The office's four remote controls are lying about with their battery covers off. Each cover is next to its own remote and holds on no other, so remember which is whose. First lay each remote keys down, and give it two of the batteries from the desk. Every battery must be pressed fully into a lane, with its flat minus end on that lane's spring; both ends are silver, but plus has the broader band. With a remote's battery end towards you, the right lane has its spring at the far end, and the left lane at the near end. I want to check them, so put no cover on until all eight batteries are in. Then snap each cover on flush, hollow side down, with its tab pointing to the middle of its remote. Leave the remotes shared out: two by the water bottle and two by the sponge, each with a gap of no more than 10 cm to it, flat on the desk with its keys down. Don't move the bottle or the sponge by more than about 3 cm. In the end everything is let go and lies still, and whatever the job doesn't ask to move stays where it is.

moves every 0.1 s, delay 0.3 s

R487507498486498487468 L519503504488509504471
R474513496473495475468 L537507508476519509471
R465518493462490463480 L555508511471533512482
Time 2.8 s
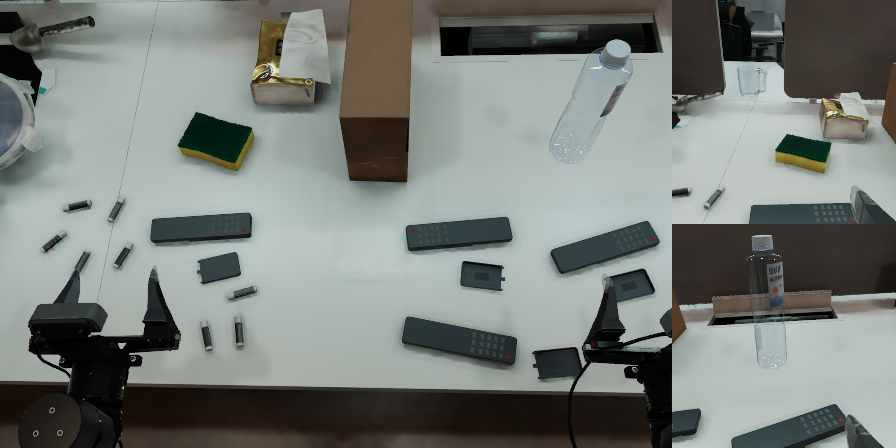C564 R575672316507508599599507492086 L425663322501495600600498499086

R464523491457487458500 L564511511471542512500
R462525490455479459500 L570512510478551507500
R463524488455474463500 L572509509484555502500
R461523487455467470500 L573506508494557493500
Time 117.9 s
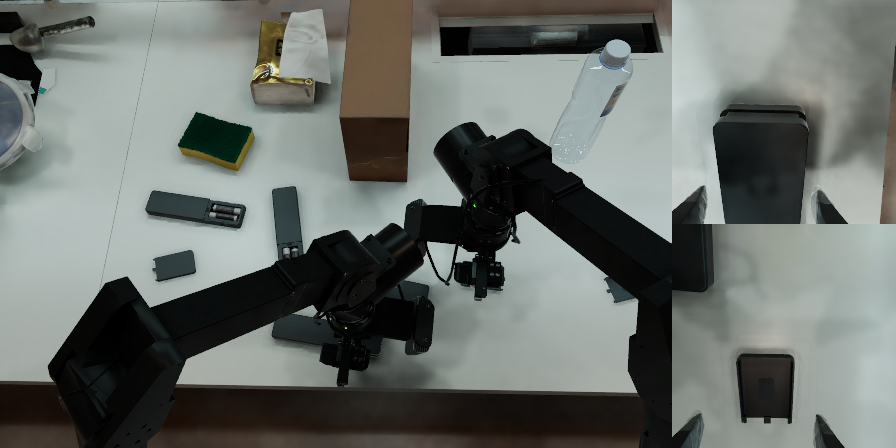C564 R535702330502600501517499598054 L493710311502600499483499402050

L504481499500500500489
L507496498500500500489
L505509498499500500471
L504512501499500500477
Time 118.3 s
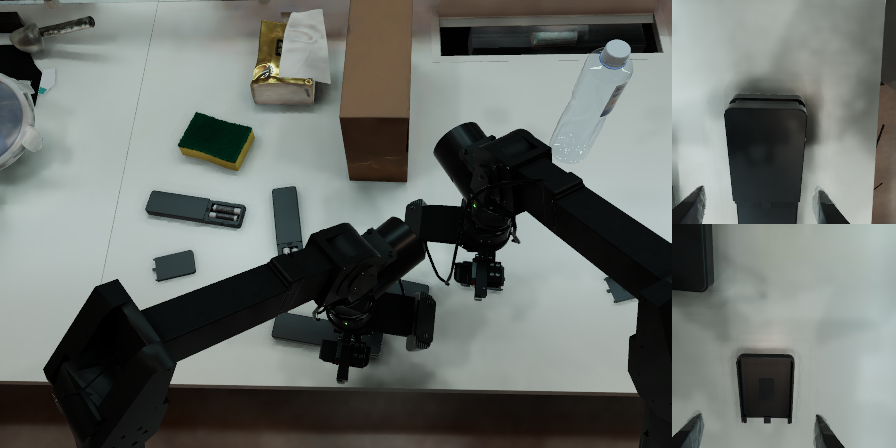C564 R535702330502600501517499598054 L494704312503600499483500402046

L501511500500500500487
L498512497
L496510496
L497508497
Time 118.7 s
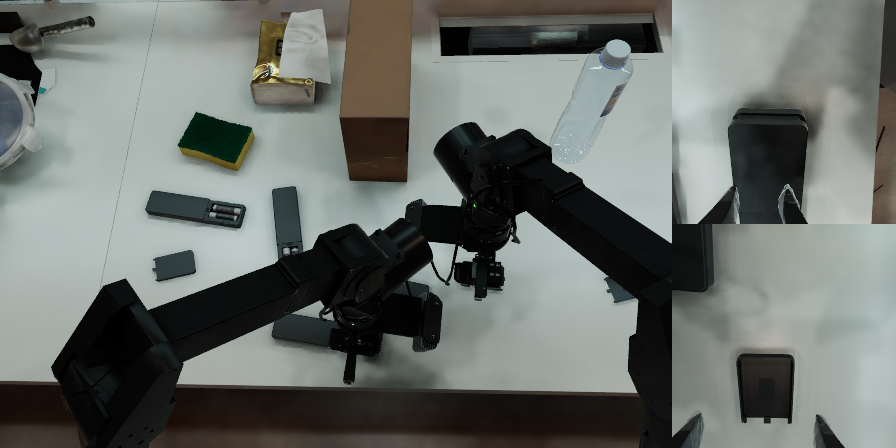C564 R535702330502600501517499598054 L495707311502600499482499402018

L497508497
L498508498
L498508498
L498507499
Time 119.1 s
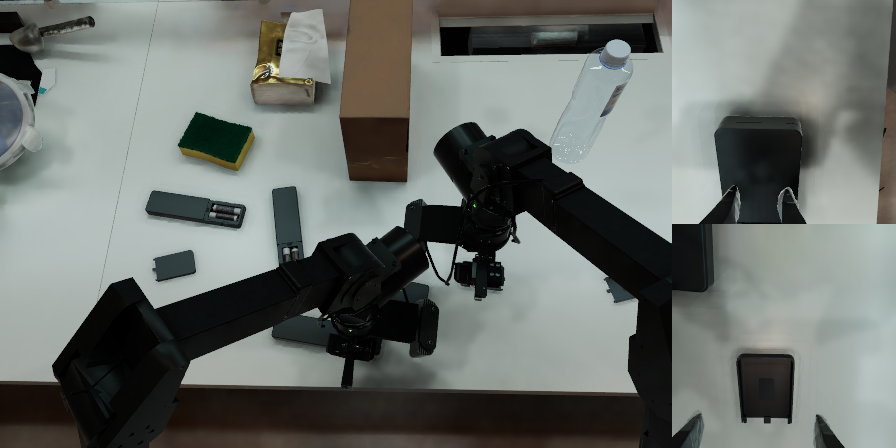C564 R535702330502600501517499598054 L495710311503600499482500402018

L498507499
L498507498
L499507498
L498507498
L498507499
L498507499
R500510500 L498485501499500495539
R500520500 L498464504499499489539
R499526502 L499459512497498466527
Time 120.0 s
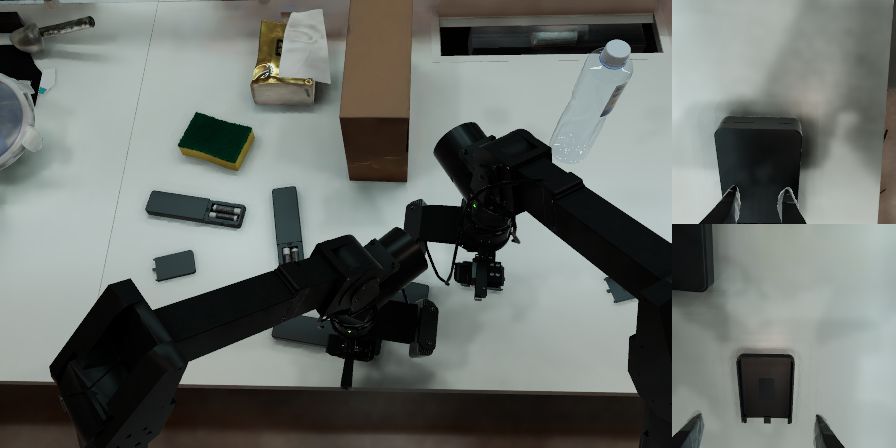C564 R535702330502600501517499599054 L495710311503600499482500402018

R499525503 L500465523498496447507
R499519503 L502475529497497436500
R499515503 L507477530499499433500
R499509503501500501474 L508474528499500432500
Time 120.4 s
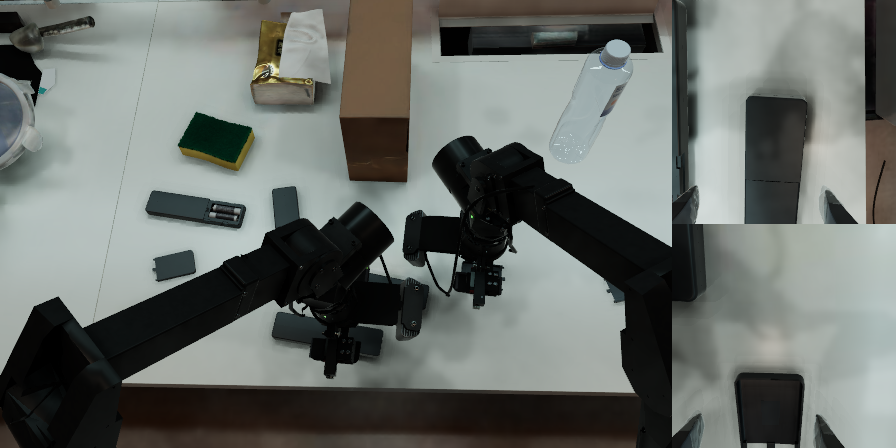C564 R536710329503600499517500599054 L492698315537593497489501401056

R500505503501500501474 L506470528499500432500
R500503500500500500484 L504472523499501443500
R500501498499500500492 L502473519501502457500
R501502498499500500492 L500477510503502474500
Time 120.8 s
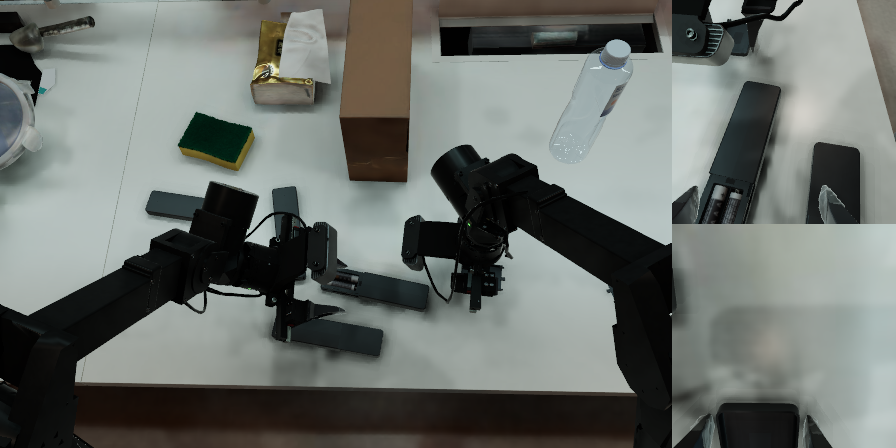C564 R535713331502600502517498598037 L493692326593536497498497400056

R497479498499500504492 L499483501503502487500
R493457497499500509490 L499489497502502495500
R476448497501498532490 L500495498
R462453496503496553490
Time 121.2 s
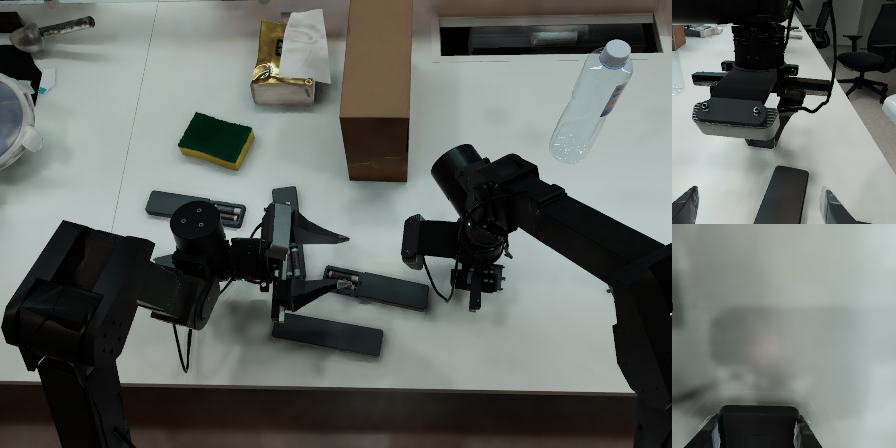C564 R535712330502600500517500598037 L494686331600497496496497400056

R452463495504494565490
R448466497506494567490
R447465499509495568490
R450462500510496568490
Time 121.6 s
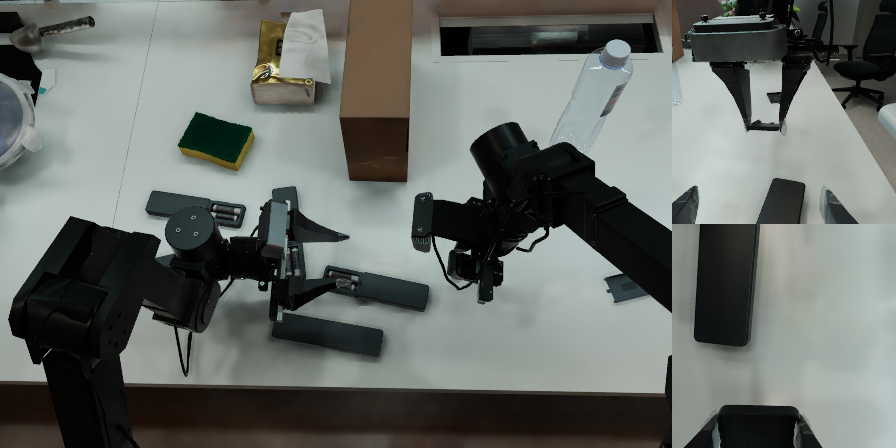C564 R524697328450587502516507599037 L494685331600496496496497400056

R459462502510498557490
R468463502510498546490
R482471501507499528490
R494478500505500514490
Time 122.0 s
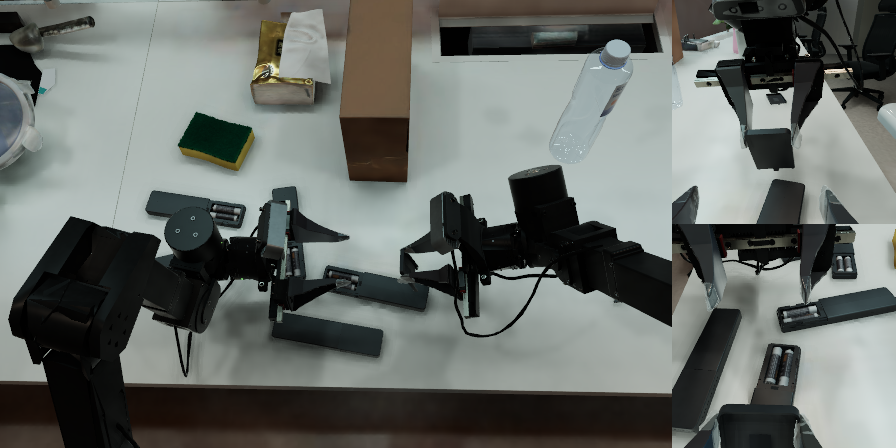C564 R505689327404526507509507599037 L494684331600496495495498400056

R500486501503500505490
R501495501
R501497501
R501497502
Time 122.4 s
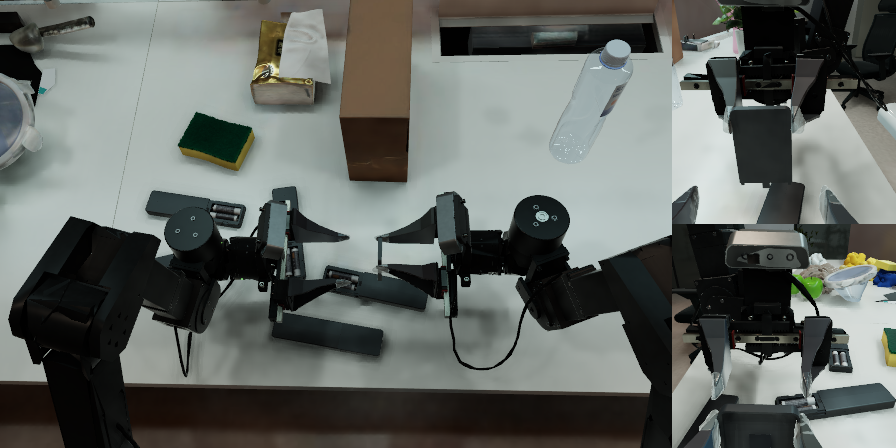C564 R501682327400502507507503600037 L494684331600496495495498400056

R501497502
R500498502
hold
hold
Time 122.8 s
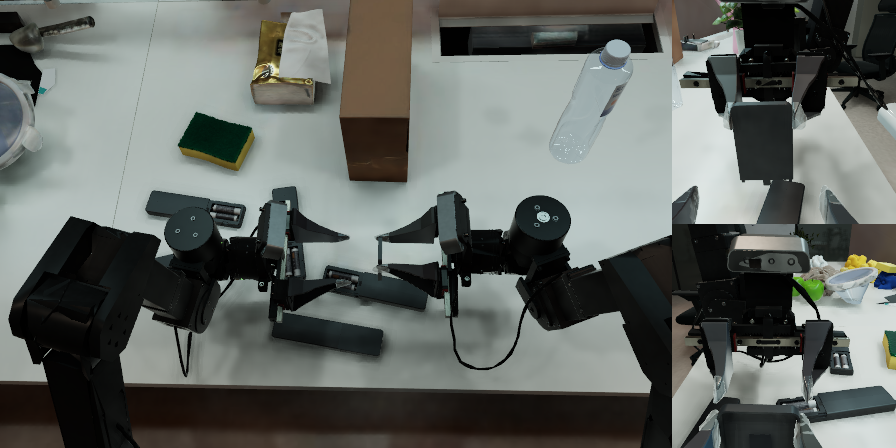C564 R501682327400502506507503600037 L494685331600496495495498400056

hold
hold
L511503500
L522507500
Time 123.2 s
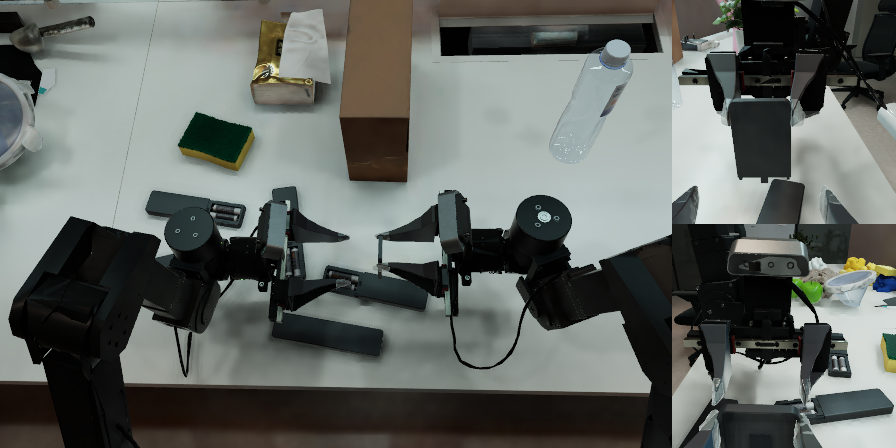C564 R501682327400501507507502600037 L494685331600496495495498400056

L527506501
L526503502
L518500503
L511500503
L505501502500499500472
